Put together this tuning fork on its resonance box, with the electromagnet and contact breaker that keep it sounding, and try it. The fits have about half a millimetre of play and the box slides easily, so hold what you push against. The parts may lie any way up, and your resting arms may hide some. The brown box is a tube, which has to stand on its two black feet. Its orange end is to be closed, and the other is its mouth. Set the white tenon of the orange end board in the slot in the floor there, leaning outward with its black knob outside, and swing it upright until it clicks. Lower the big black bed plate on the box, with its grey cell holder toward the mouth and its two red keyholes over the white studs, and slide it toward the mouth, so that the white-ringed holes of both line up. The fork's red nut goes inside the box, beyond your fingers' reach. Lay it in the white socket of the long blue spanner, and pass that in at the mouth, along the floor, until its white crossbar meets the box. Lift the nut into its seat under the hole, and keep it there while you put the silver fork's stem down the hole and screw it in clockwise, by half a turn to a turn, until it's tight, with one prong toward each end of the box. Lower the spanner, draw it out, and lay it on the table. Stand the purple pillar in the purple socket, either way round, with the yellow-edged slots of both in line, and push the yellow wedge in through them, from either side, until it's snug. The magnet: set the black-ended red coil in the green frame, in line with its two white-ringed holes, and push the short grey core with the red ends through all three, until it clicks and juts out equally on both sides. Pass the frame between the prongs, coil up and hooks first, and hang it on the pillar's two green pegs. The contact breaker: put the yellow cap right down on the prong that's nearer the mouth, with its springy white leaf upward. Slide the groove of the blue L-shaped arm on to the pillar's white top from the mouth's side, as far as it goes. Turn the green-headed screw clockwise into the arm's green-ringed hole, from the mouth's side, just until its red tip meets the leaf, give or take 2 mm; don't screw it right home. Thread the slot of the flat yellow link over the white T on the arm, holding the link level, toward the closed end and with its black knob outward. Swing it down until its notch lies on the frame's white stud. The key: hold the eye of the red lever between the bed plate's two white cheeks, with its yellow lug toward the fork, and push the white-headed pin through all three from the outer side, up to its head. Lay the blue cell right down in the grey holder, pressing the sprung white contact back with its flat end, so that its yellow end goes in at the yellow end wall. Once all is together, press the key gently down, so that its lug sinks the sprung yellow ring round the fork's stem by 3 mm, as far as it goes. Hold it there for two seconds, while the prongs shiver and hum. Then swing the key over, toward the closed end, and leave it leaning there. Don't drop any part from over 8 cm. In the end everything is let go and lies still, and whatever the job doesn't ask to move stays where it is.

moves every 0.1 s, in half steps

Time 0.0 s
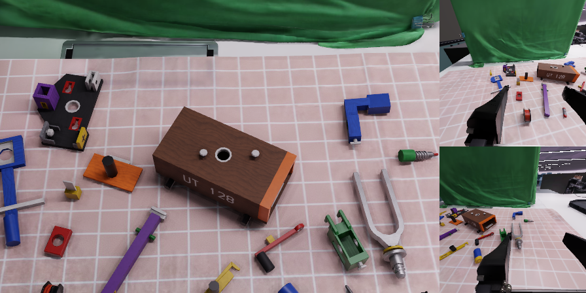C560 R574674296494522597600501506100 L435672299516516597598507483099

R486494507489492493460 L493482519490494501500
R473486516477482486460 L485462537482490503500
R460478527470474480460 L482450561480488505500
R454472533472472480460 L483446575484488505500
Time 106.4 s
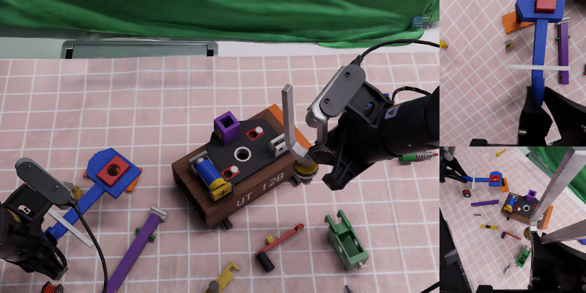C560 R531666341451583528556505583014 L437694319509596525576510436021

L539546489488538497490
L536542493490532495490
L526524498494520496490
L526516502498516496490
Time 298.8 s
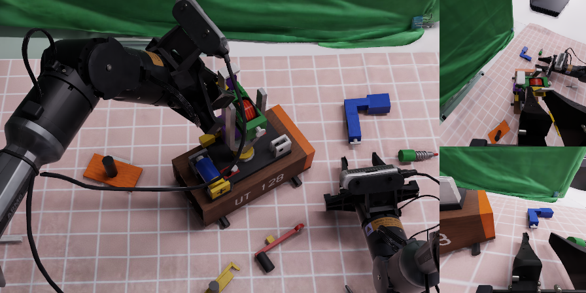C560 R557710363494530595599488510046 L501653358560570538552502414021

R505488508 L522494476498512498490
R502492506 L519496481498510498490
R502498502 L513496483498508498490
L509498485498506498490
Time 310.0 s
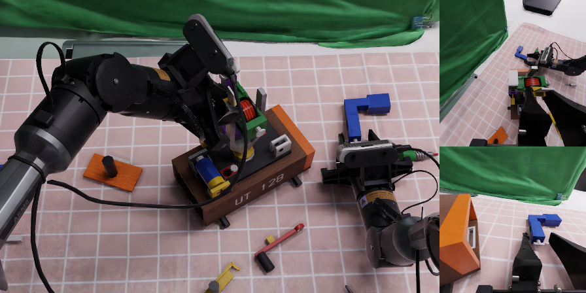C560 R557712375494528596599489509046 L504659356564569535547502412021

hold
hold
R500500500500500500460
R500500500500500500460
R500500500500500500470
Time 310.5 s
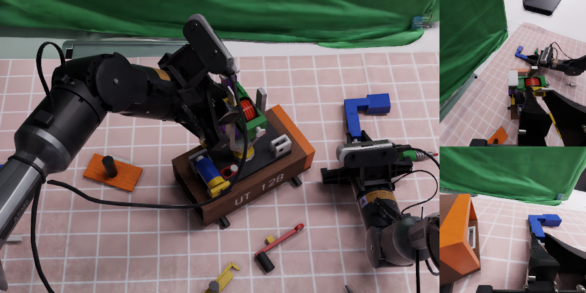C560 R557712375494528596599489509020 L504659356564569535547502412021

R500498500500500500481
R500500500500500500481
R500500500500500500481
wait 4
L500500500498500502514
L498502500498500502513
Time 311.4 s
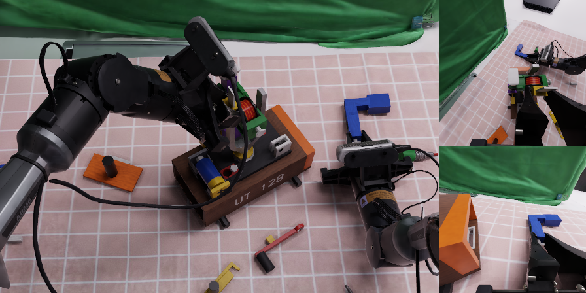C560 R557712375494528596599489509020 L503662355562571533546500411030

L498492500502500500507
L502468504508498493500
L502464502508498493500
L502468502508498493500
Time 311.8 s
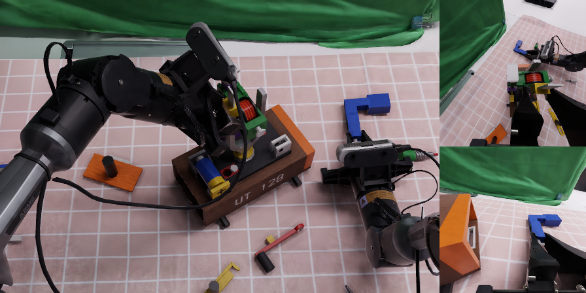C560 R557712375494528596599489509020 L503663355562572532546500411033

L502476504506498496500
L502486504
R498486500 L496482498504498498500
R498472500 L488474495504498496500
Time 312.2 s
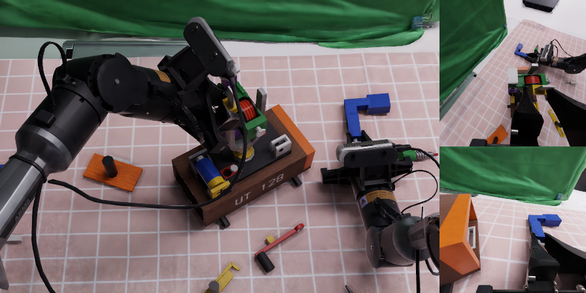C560 R557712375494528596599489509020 L503660355563570534546502411033

R494446494 L479466487
R487420491504500500490 L471468482
R481406489508498499490 L459498485498504500500
R475406488510498501490 L451528486494508500500
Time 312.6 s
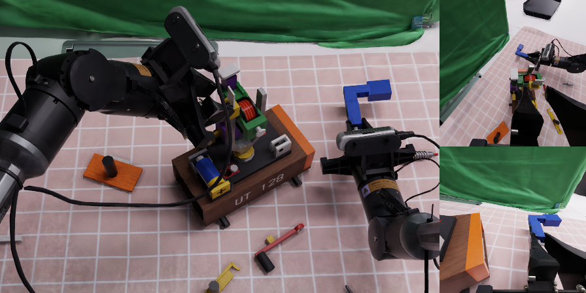C560 R555700375493526596599488511020 L499654354565567537547503412033

R473410488510498501490 L447548488494512500500
R471412488510498503490 L453568491494510500500
R469414490512498505490 L460578495496508498500
R469414492512498505490 L462584499498506498500
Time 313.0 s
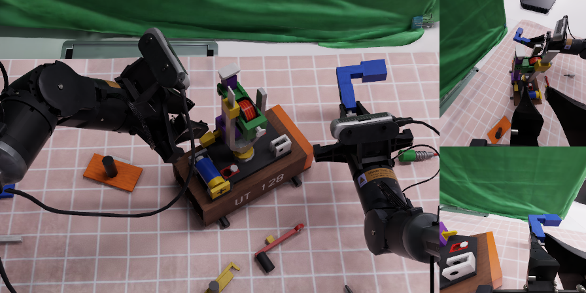C560 R550687374490521597599489512020 L491664353567567532543500410033

R479438493508500503490 L474558502
R478434496510500503490 L474562504
R474422496512500505490 L472572502498498500500
R468406494515498507490 L464590503
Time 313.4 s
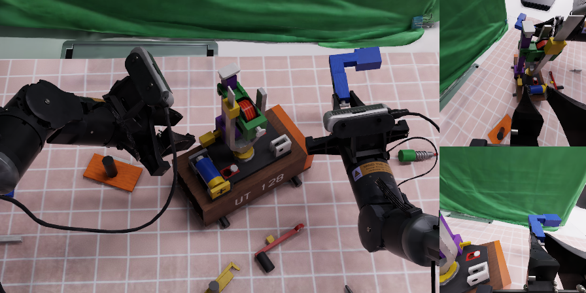C560 R545678373489517598599489513020 L486672353568565533543501410033

R476424496513498507490 L474572502
R475426494511498507490 L474570498496496502500
R471424490511498507490 L469576494496494502500
R461410489511496507490 L461590493496492504500
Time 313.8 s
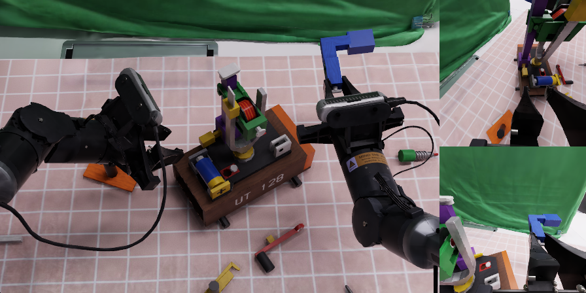C560 R540668372486513598598491515020 L481682353567566535546501411033

R473428492511498507490 L471570494496496502500
R471430488509498507490 L475570492494496504500
R467426484509496507490 L475576490494494506500
R458414479509494509490 L473592484492494507500
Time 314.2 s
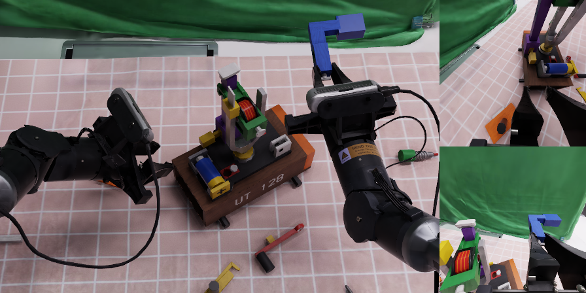C560 R535658371483509598598494517020 L477693353563568538550503413033

R454410475509492509490 L479572487494496504500
R448412470507490510490 L489542491
R448418468505490508490 L497520492
R443428464501488508490 L499514492
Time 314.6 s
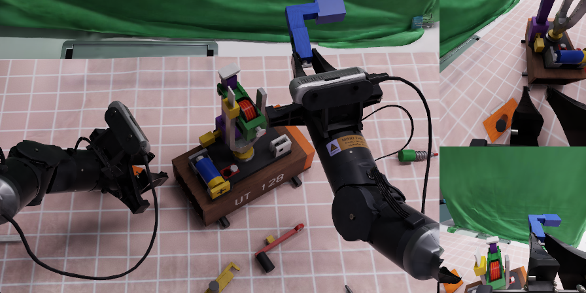C560 R526647367477506597597497523020 L475698353561568539551503414033

R439436458498484506490 L499516490
R437442457496482506490 L499516490
R432454453494480504490 L499514492
R428466449490478503490 L502508494
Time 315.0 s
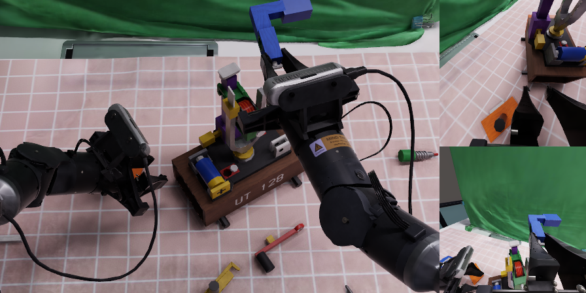C560 R514640360466509594594499534020 L474700352561569538551502414033

R428474447490478501490 L502504496
R428488445488476499490 L502500496
R432498445488476497490 L502500496
R438504446488476497490 L502500496
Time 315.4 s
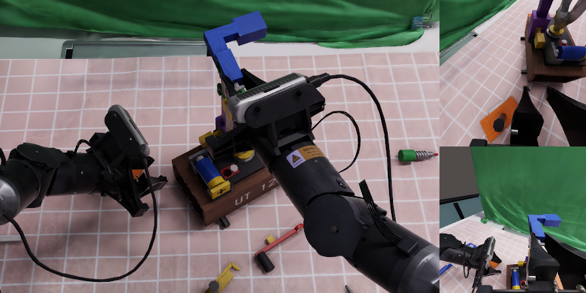C560 R502641352454518587589500546020 L474700352561569538551502414033

R457498461492484499490
R467500466494486500490
R476502472496490500490
R478504472496490500490
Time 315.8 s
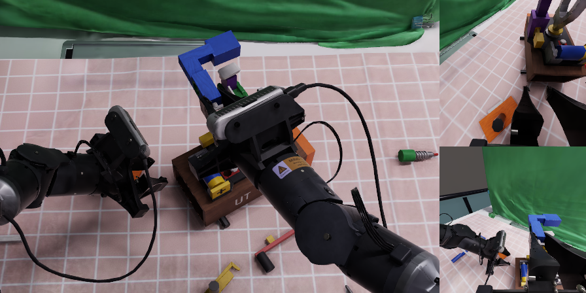C560 R496644347448523582585500553020 L475700351562569538551501414033

R480506473496490500490
R486508475496492500490
R488508479496494498490
R491508481498494498490
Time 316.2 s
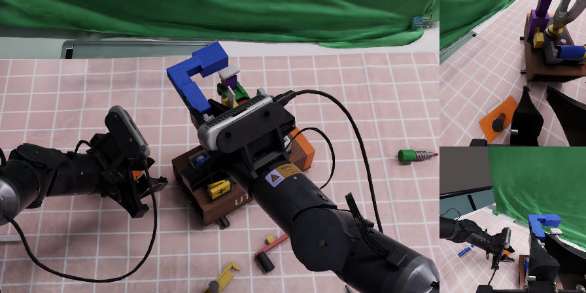C560 R494646344445525580582500557020 L475700351562569537551501414033

R491506481498494498490
R491508483
R491508483496496500490
R495504486
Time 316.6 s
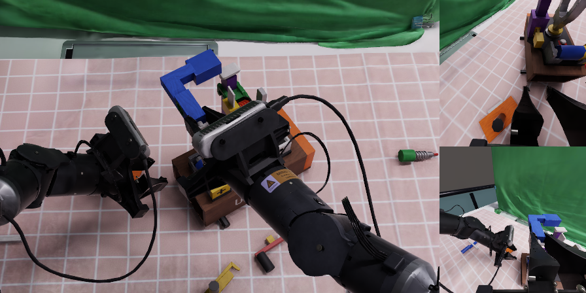C560 R492647343443526578581500559020 L475700351562569537551501414033

R499502490
R501500492
R501500492
R501500492
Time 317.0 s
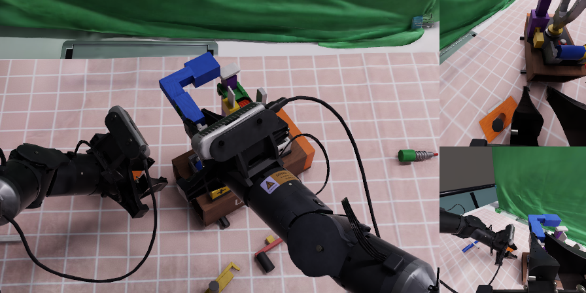C560 R492648342443527578581501559020 L475700351562569537551501414033

R502498494
R502496496
R500496498
hold
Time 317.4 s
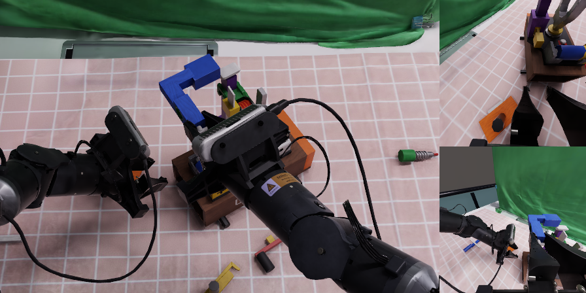C560 R492647341443527577581501559020 L475700351562569537551501414033

hold
hold
hold
L513512509
L523522514
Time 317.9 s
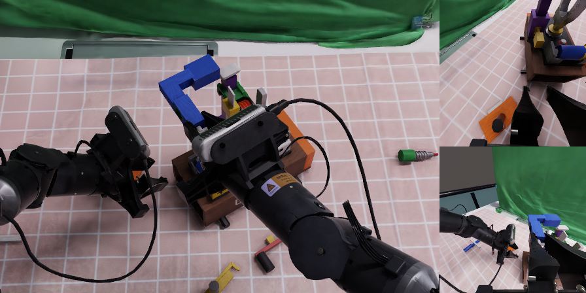C560 R492647341443527577581501559020 L475701352562569537551501414033

L528526520
L520518521
L515512519
L513512519
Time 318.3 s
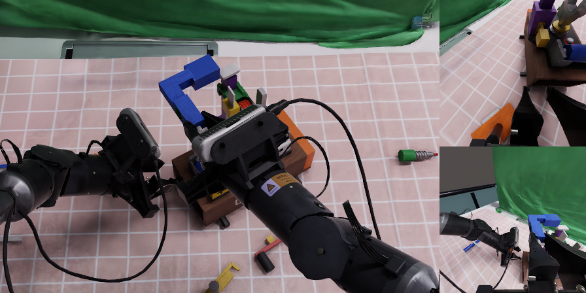C560 R492647341443527577581501559020 L478704353562569536551500414033

L509510515
L509510515
L509510517
L511510517
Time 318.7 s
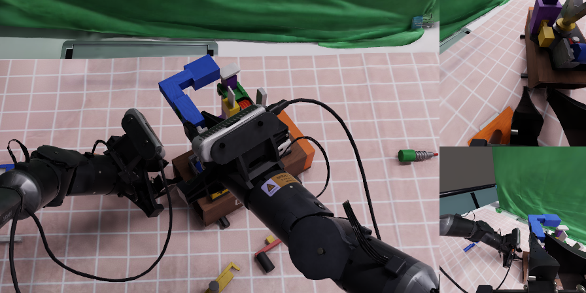C560 R492647341443527577581501559020 L480706354562569537551500414033

L511510517
L511510515
L511510515
L509506513
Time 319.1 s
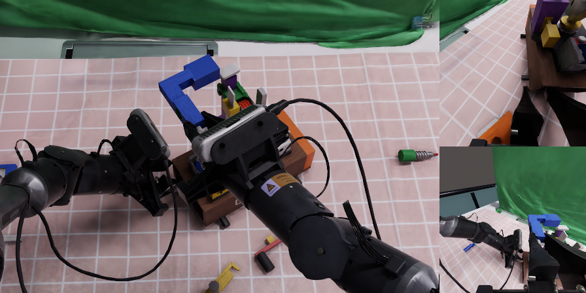C560 R492647341443527577581501559020 L481708355562569537551500414033

L505504512
L503500510
L503500510
L501500510
L501500510
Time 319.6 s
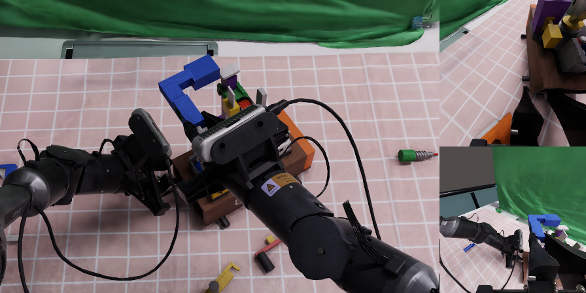C560 R492647341443527577581501559020 L481708356562569537551500414033

L501500508
L500502504
hold
hold
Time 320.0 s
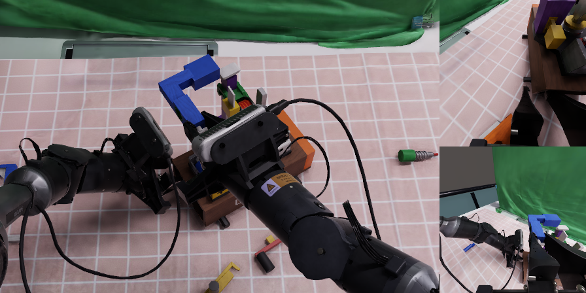C560 R492647341443527577581501559020 L481708356561569538551501414033

hold
L500500500500500500494
L500500500500500500494
L500500500500500500489
L500500500500500500489
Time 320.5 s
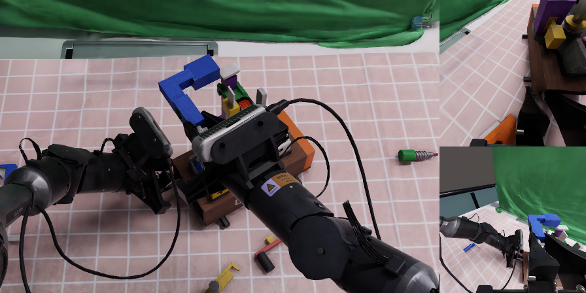C560 R492647341443527578581501559020 L481708356561569538551501414022

L500500500500500500489
L500500500500500500490
L500500500500500500492
L500500500500500500494
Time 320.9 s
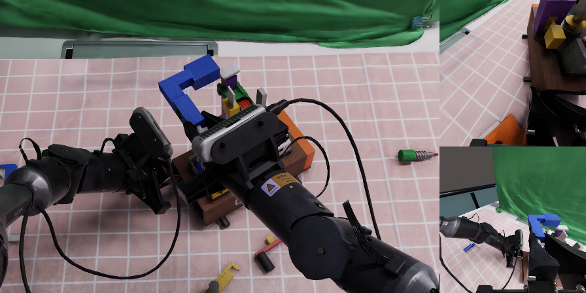C560 R492647341443527578581501559020 L482708356561569538551501414008

L500500500500500500495
L500500500500500500495
L500500500500500500495
L500500500500500500495
L500500500500500500504
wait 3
R502508502
R504516504
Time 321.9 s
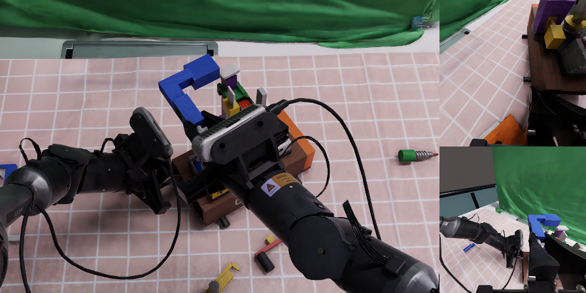C560 R492647341443527578581501559020 L482708356561569538551501414007

R504522504
R502522502
R502526504
R504530506
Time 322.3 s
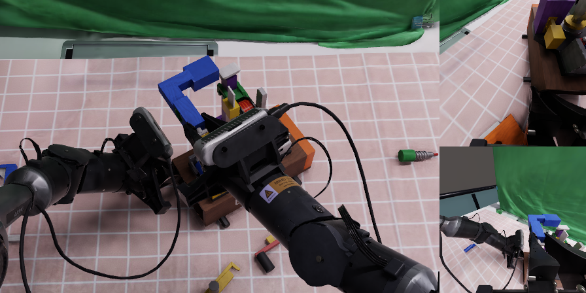C560 R492648341442525577580502559020 L482708356561569538551501414007

R505534508500502496490
R507538508
R507532508
R504526506
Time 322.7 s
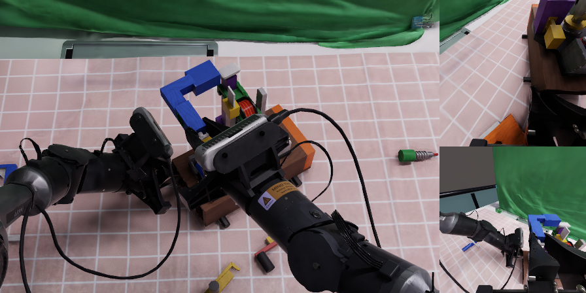C560 R492650341443525578581501559020 L482708356561569538551501414007

R503520508
R505518508
R505518508
R504518506
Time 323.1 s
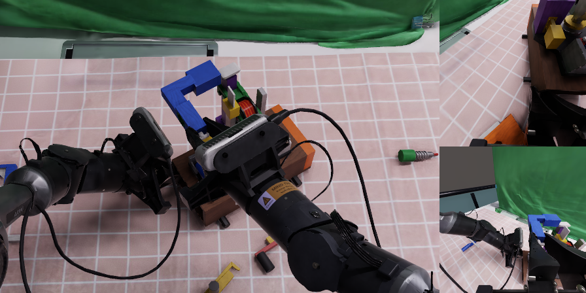C560 R492651342443526578581501559020 L482708356561569538551501414007

R502516504
R502512502
R500504502
hold
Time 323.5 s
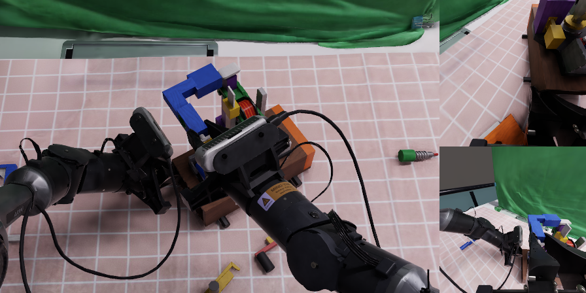C560 R493653342443527578581500559020 L482708356561569538551501414007

hold
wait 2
R500498500500502500507
R498498500
R502498502
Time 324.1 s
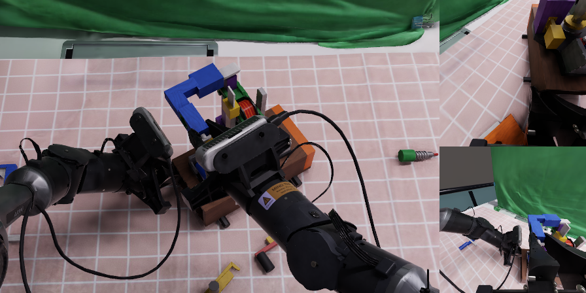C560 R493653342444527578581500558020 L482708356561569538551501414007

R504498504
R506496504
R508496503
R508498503
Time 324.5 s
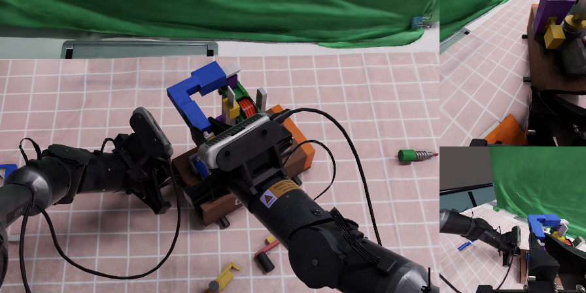C560 R494653343444527579582500558020 L482708356561569538551501414007

R508498501
R508500501
R508500501
R506500502
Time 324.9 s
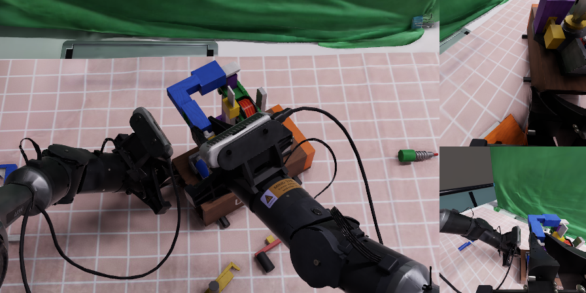C560 R494653343444527578581500558020 L482708356561569538551501414007

R506500500
R506500500
R506500500
R506500500
R506500500
R504500500
R502500500
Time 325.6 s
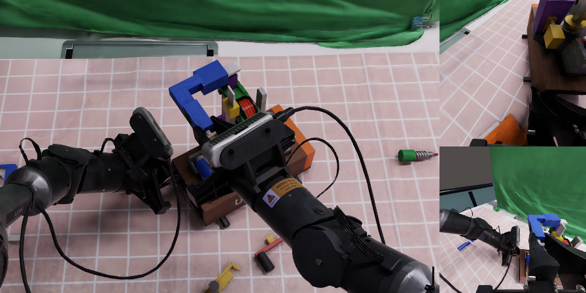C560 R495653343444527578581500558020 L482708356561569538551501414007

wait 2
R506500504
R510500505
R506500504
R506500502
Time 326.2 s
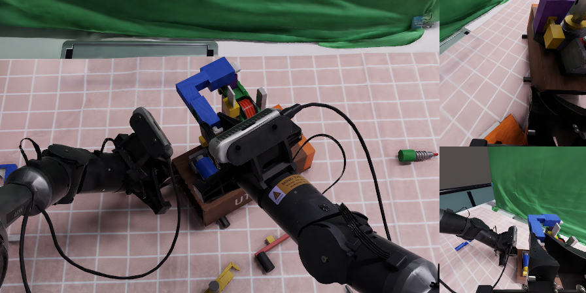C560 R497653345445527579582500557020 L482708356561569538551501414007

R506500502
R504500502
R504500502
R506500502
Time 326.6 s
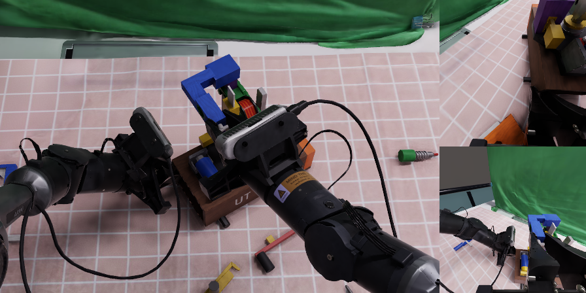C560 R499653346445527579582500557020 L482708356561569538551501414007

hold
R502500500
R502500500
R502500500
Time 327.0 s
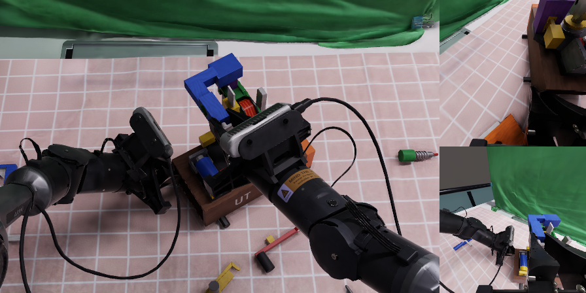C560 R499653346444527579582500558020 L482708356561569538551501414007

R504500502
R506500504
R508500503
R506500504
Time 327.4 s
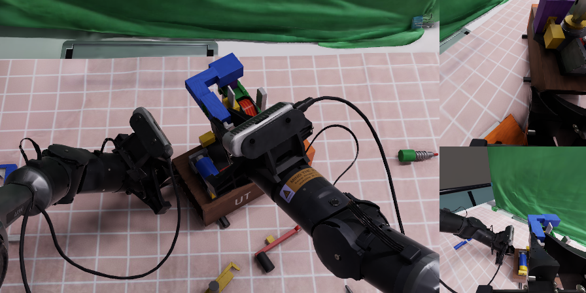C560 R500653346444527578581500558020 L482708356561569538551501414007

R504500504
hold
hold
R502500502498500500521
